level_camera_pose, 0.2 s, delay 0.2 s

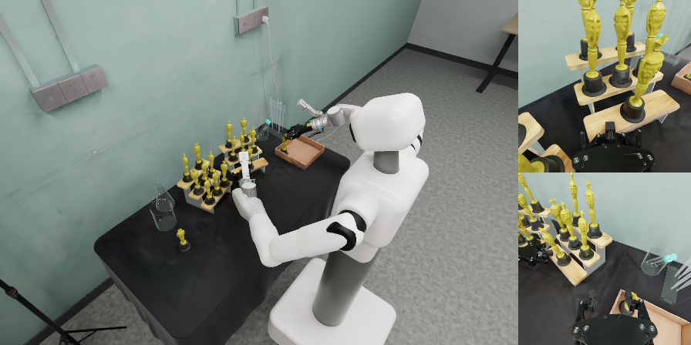R 153 932 1253, -84 52 17, 20 0 98, 52. L -84 1045 1091, -19 37 91, 98 1 20, 0. Camera 1115, 0 69 72, 100 0 0
R538733563416552517520500598052 L479761523481537591598501520000

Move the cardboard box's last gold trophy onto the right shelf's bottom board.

R546736575416553515517500599052
